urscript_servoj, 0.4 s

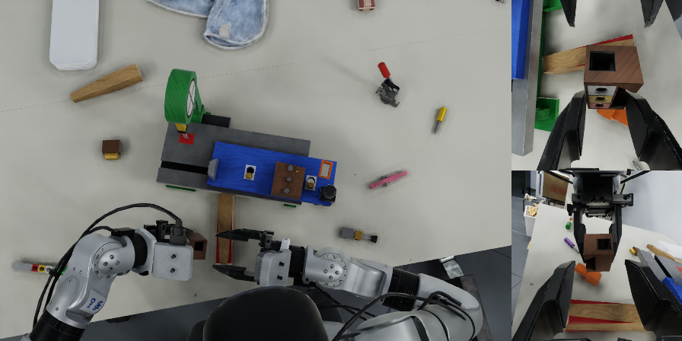R joints -14 -47 47 -33 10 -4 10, 179 41 93, 35 93 -7, 89 -31 32, 44. L joints -24 72 -17 -31 -11 7 -65, 208 97 67, 7 -62 -78, -88 32 -34, 32. Camera 81 8 926, 25 -5 -97, -21 -98 0
servoj([-0.2411, -0.8170, 0.8121, -0.5778, 0.1766, -0.0658, 0.1682]) # right
rq_move(118) # right
servoj([-0.4275, 1.2608, -0.2971, -0.5451, -0.1998, 0.1305, -1.1369]) # left
rq_move(156) # left

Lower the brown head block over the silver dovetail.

servoj([-0.1923, -1.1249, 0.4951, -0.7278, 0.5945, -0.0887, 0.2306]) # right
rq_move(114) # right
servoj([-0.7096, 1.2105, -0.4025, -0.5468, -0.1505, 0.1912, -1.2608]) # left
rq_move(255) # left
